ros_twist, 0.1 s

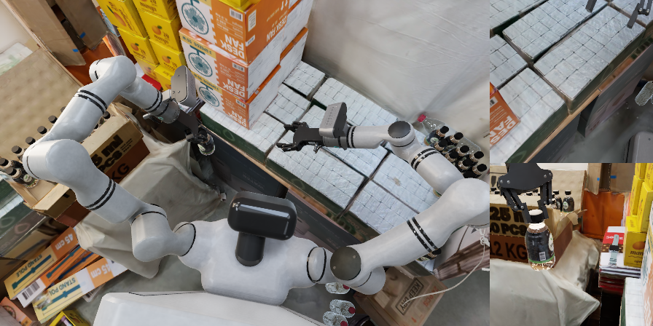R 357 -44 267, 17 80 -57, 98 -21 0, 63. L 303 196 297, 13 -44 -89, -95 -30 1, 25. Camera -85 -4 1073, 38 7 -92, 19 -98 0

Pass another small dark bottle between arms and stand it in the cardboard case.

right_twist: {linear: {x: 0.030, y: -0.093, z: -0.004}, angular: {x: 0.00, y: 0.01, z: -0.26}}
right_gripper: {position: 0.064}
left_twist: {linear: {x: -0.071, y: 0.123, z: 0.007}, angular: {x: 0.01, y: -0.04, z: 0.59}}
left_gripper: {position: 0.000}
